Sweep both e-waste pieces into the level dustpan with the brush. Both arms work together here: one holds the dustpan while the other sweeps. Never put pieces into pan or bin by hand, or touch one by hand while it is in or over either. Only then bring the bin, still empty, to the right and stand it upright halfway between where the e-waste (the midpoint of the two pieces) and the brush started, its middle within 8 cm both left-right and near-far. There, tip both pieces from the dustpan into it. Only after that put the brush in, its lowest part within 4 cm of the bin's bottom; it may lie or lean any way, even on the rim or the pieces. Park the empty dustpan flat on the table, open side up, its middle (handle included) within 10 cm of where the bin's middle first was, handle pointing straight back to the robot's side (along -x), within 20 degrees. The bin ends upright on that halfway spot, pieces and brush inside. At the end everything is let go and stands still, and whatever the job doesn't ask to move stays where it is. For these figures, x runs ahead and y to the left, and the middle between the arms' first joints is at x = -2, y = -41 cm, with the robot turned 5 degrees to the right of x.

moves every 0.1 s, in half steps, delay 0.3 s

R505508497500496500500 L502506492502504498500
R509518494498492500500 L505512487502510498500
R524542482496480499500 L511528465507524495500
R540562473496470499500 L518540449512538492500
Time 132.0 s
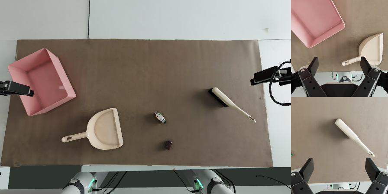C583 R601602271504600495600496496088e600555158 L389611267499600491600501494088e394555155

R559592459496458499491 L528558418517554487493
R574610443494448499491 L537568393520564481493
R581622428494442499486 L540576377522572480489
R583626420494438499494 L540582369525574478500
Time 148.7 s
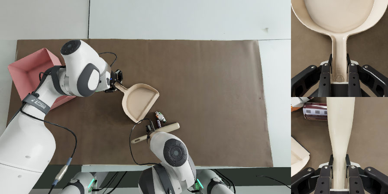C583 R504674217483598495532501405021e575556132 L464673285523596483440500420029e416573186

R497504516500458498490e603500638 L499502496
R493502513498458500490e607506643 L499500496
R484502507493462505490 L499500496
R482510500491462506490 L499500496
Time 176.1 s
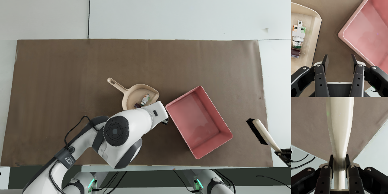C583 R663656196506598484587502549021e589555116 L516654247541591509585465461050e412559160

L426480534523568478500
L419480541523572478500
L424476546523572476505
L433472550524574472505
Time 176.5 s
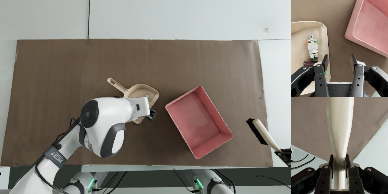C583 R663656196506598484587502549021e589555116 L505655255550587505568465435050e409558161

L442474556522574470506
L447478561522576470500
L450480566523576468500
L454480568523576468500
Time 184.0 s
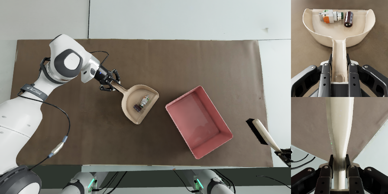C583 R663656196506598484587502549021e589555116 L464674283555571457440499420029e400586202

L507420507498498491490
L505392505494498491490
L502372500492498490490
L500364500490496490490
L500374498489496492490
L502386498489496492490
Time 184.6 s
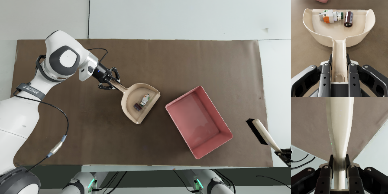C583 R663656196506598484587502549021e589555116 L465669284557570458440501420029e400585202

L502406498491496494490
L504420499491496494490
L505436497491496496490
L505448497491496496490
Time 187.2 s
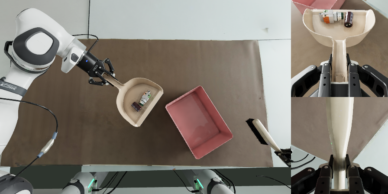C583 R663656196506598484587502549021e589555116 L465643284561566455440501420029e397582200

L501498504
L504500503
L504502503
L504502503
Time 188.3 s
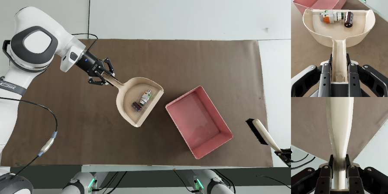C583 R663656196506598484587502549021e589555116 L465641284561565454441500420029e397583200

L557502446503474507490
L570500424504468509490
L583498400506462513490
L588500385507458516490
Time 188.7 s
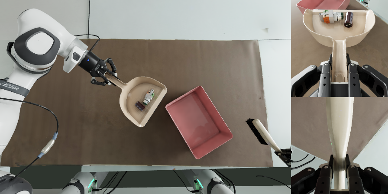C583 R663656196506598484587502549021e589555116 L469640283565562456444499417029e398581198

L589502377507456518490
L586506374509454518490
L583510380509456518490
L580512385509456518490
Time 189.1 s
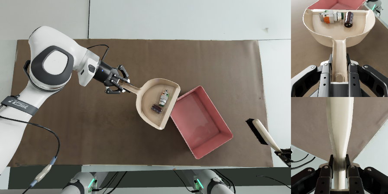C583 R663656196506598484587502549021e589555116 L486638274570563466459498409029e401570186

L578512393509458516490
L578510401509458514490
L573508410509460514490
L567506417511462514490
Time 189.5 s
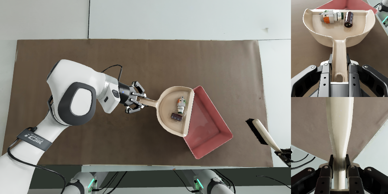C583 R663656196506598484587502549021e589555116 L505637257572567481478495403029e406560168

L553504427511464518490
L544502433510466520490
L526504442509468526490
L514504450510470533490
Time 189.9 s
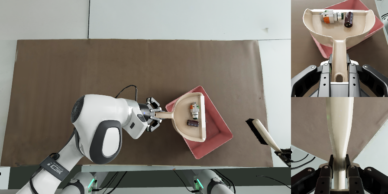C583 R663656196506598484587502549021e589555116 L522637243571570493497493400029e409557157

L508504459512472535490
L507502465512472533490
L512498470512474531490
L518494471510476531490
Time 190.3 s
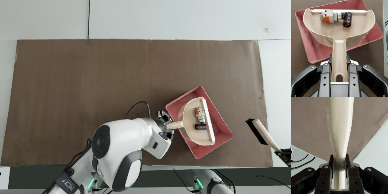C583 R663656196506598484587502549021e589555116 L532638232562578501514490402029e411556152

L521490476509480528490
L523488478507482528490
L521486486505486527490
L522486492503490527490
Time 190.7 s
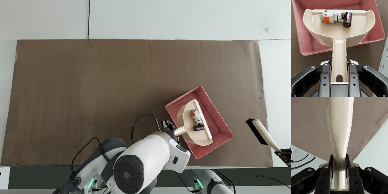C583 R663656196506598484587502549021e589555116 L534639226549587508529492405029e412556151

L519482496499492526490
L516478499499494526490
L514476503499496526490
L511474504499498526490
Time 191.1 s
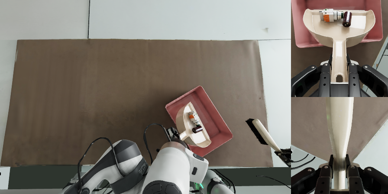C583 R663656196506598484587502549021e589555116 L537637220533594510541495409029e414557153

L511474506499498526490
L513472509499500524490
L512472513499500524490
L513472515501502525490
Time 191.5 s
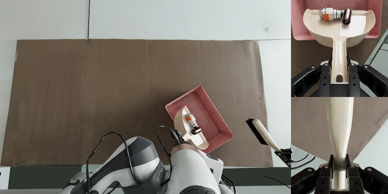C583 R663656196506598484587502549021e589555116 L538634217522597505546494411029e417559159

L513474519501502525490
L515474519502502523490
L516480522502502521490
L516482522502502519490
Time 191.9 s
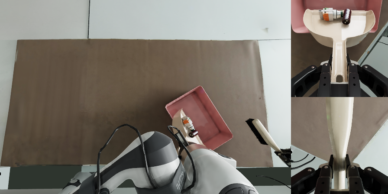C583 R663656196506598484587502549021e589555116 L537630215509600499548494413029e422563166

L514488523506502513490
L514492523508502510490
L512494523511502506490
L506496520513502507490
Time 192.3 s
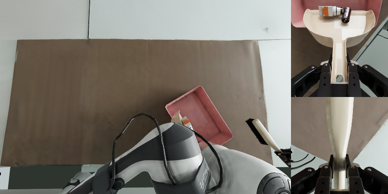C583 R663656196506598484587502549021e589555116 L538626215499600493549494413029e429570172

L504498519515504505490
L502498519515504505490
L500500518515504505490
L500500518515504505490
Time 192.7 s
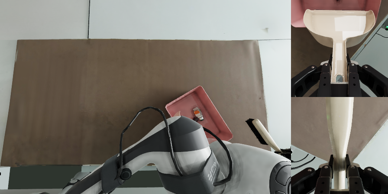C583 R663656196506598484587502549021e589555116 L539625215496599489550493414029e434574175

L500500518515504505490
L501502516515504505490
L501502516515504505490
L500502518515504505490
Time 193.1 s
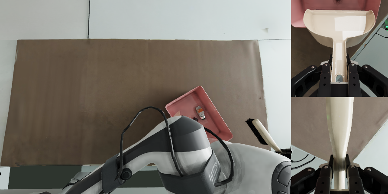C583 R663656196506598484587502549021e589555116 L539625215496599489550493414029e434574175

L500502518515504505490
L500502518515504505490
L500502518515504505490
L493494513516504501490
L487486506515504499490
L461470490516502489490
L435458479520502481490
L396458457523500474490
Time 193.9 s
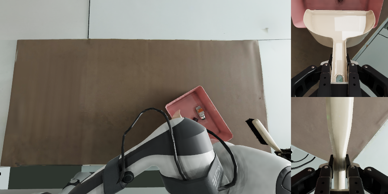C583 R663656196506598484587502549021e589555116 L539625216495600492549495413029e433573174

L359464442528502471490
L322492433535500468490
L297520432539496467490
L278542446541488465490
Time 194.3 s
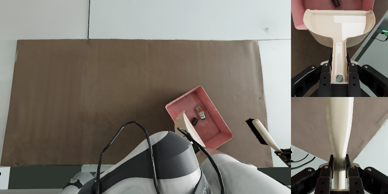C583 R663656196506598484587502549021e589555116 L538617212508600495548492413029e424565164

L269550463542484461490
L272552498540480463490
L281554524535478466490
L306556562527474475490
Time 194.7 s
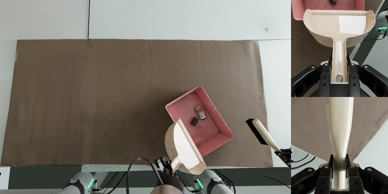C583 R663656196506598484587502549021e589555116 L518615200525597506546493411029e403555129

L332554585522474480490e450556403
L358552603517474485490e485534440
L370548613516474489490
R489496504 L369546615516472491490
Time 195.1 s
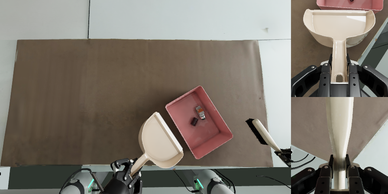C583 R663656196506598484587502549021e589555116 L489620204536590523555499417029e385562101

R478492506 L366542610514472492490
R449482512 L360542601514472492490
R422470515500500498490 L357544596515474495490
R384456520 L352546589515474495490
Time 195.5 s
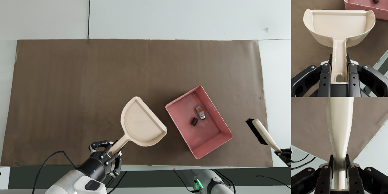C583 R662656196506599484587502549021e589555115 L471625220536587533567500425029e385564097

R361446524499498496490 L351548585515472495490
R344444525499498494490 L348548580515472497490
R340446524499500494490 L347548576515472497490
R342452524 L343548571515472499490
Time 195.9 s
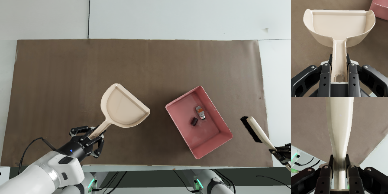C583 R651653200505599484587504550021e587556112 L452630234534585541577501436029e387564098

R344458527 L342550569513472498490
R345464531e507504485 L341550565513472498490
R344470535e514496501 L341550561513472498490
R342480536 L342548559515470499490
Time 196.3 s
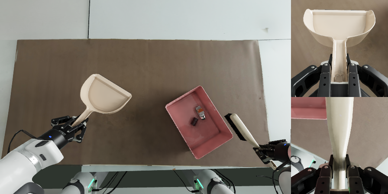C583 R625645205507599485586502551021e583560103 L431635246529582550585501448029e389562101

R340486538 L343548555513470498490
R341494540 L341548552513470498490
R344498545494500499490 L339548550513470498490
R359508546492500500490 L341544552513470498490
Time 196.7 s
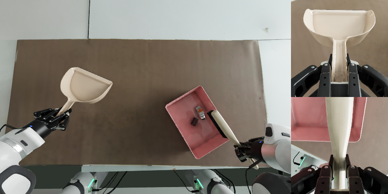C583 R600641209507599486586501551021e584561101 L410640256523579557592501461029e389559108

R369518546492502500490 L346542556512472500490
R402544542491502502490 L352540559512472500490
R428566537491502502490 L352540561512472500490
R459588531493502503490 L361542556510472502490
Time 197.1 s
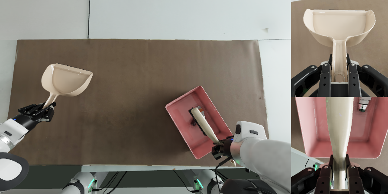C583 R577641213509599488586498551021e584560103 L386646263516576563597499476029e386556118

R477600524493504503490 L368544552507474503490
R487606516495504503490 L388552541507478503490
R492608511 L404560532505480505490
R492598509e515484560 L436572516505486505490
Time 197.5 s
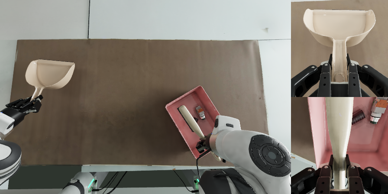C583 R567648216509599486586499552021e584557111 L366651272509572568599497490029e378555131

R490586508e513486558 L463584501503490505490
R490570508 L486578489
R490558508 L501572482
R490552508 L504560478503502494490
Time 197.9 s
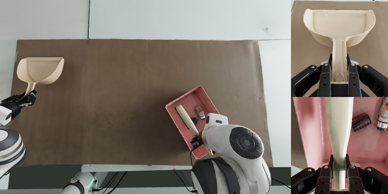C583 R567662217508599485586500551021e585555117 L352659280501571571600499499029e368558144

R490548508 L502556478503504494490
R492544509 L504550478503504496490
R492542509 L506546481
R494532509 L508538481
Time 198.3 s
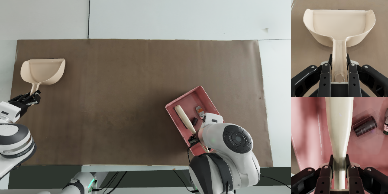C583 R567669217507599485587502550021e586554121 L351667280499571570600500502029e360562150

R494526509 L508530481
R494520509 L508524481
R494516509 L506522479
R494516509 L506522479
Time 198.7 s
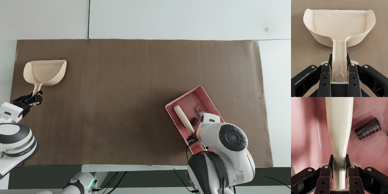C583 R567673217507599485587502550021e586554123 L351670280500571570600498502029e355565151

R496516509 L506522479
R496516509 L506522479
R496516509 L506522479
R496516509 L506522479
R496516509 L505520483
R497514507 L504514489
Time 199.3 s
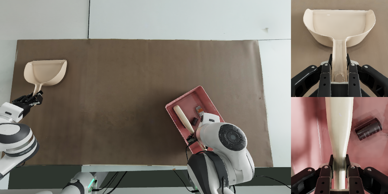C583 R567673217507599484587502550021e586554123 L351671280500571571600498501029e354565151

R501510506 L503506496
R503504507
R503502505
R503502505
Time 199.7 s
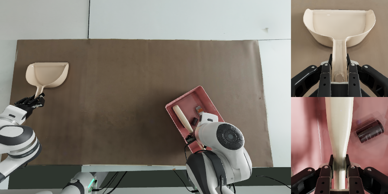C583 R566675217507599485587502550021e586554124 L351673278500571570600500500029e351567150

R503502505
R503502505
R503502505
R503502505
R502502502
